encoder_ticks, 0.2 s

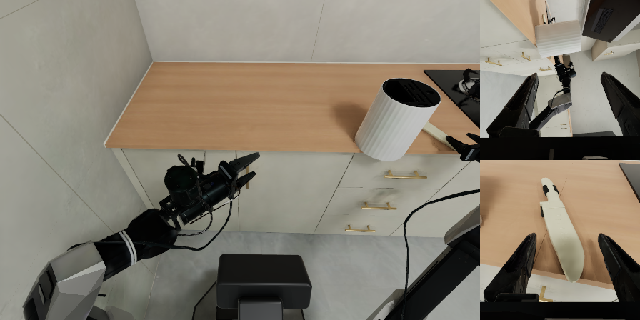R joints -49 135 -138 21 54 -18, 471 -658 248, 98 15 -17, 15 -99 2, 71. L joints -46 93 -72 -21 -6 -83, 291 -5 330, 61 -79 0, -11 -8 99, 74. Camera -64 20 753, 66 1 -75, 0 -100 -1
1487,3589,477,2291,2667,1841,71,1527,3107,1225,1813,1977,1106,74

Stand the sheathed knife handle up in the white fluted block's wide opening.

1485,3592,489,2290,2664,1841,71,1527,3107,1225,1813,1977,1106,75
